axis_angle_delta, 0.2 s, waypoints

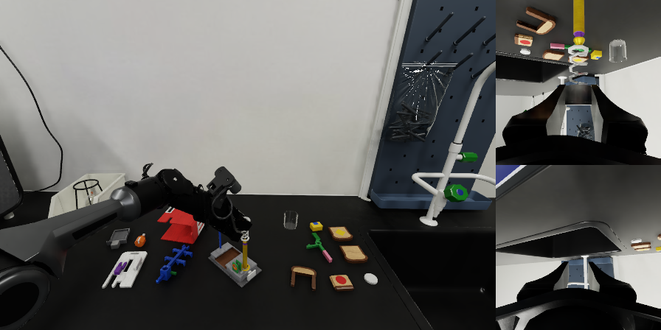R 160 -405 102, 73 -43 -53, 51 86 3, 25. L 480 -5 175, 38 -72 -57, 89 46 0, 25. Camera -1 -16 531, 92 0 -39, 0 -100 0

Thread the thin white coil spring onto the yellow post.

right position: 0.0 0.0 0.0; rotation: -0.63 -0.69 -0.35 0.1; gripper: 2.5
left position: 0.0 0.0 -0.2; rotation: -0.94 -0.30 -0.14 0.1; gripper: 0.0
